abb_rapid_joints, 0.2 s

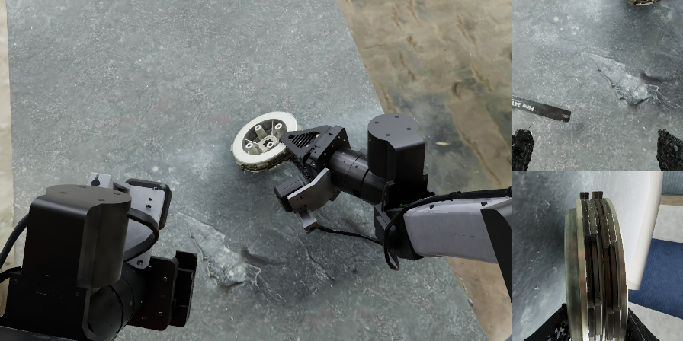R joints 3 102 31 43 -30 -105, 404 -119 67, 75 53 -40, 32 25 91, 33. L joints -26 64 63 -58 0 -1, 246 102 201, 46 -21 -86, -42 -91 0, 81. Camera 95 21 700, 40 -11 -91, -26 -96 0
T_ROB_R: MoveAbsJ [2.7,101.7,31.3,43.3,-30.3,-105.0], vmax, fine, tool0;
T_ROB_R: g_MoveTo 32.7;
T_ROB_L: MoveAbsJ [-25.9,63.6,62.7,-58.2,-0.5,-1.3], vmax, fine, tool0;
T_ROB_L: g_MoveTo 81.5;

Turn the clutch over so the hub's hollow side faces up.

T_ROB_R: MoveAbsJ [3.3,101.9,31.1,38.5,-28.8,-105.8], vmax, fine, tool0;
T_ROB_R: g_MoveTo 41.5;
T_ROB_L: g_MoveTo 81.0;
